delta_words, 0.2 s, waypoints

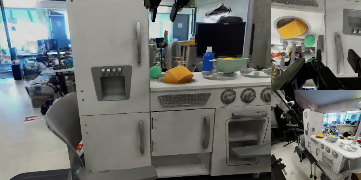R 73 -70 488, -13 71 69, -98 2 -20, 48. Camera 231, -1 24 97, 100 4 0

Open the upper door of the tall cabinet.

R left 25 down 6 away 31 tipaway 2 cw 1 tipleft 1 close 1
